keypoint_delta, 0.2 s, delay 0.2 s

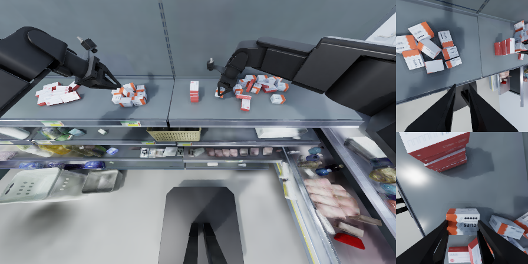R 112 356 441, -25 97 7, 31 1 95, 46. L -308 270 361, 41 85 32, 91 -39 -14, 24. Base. Camera 409, 0 86 51, 100 0 0

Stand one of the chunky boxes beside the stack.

R457508514512498483473498480 L500500500505498499496502501 B500500499
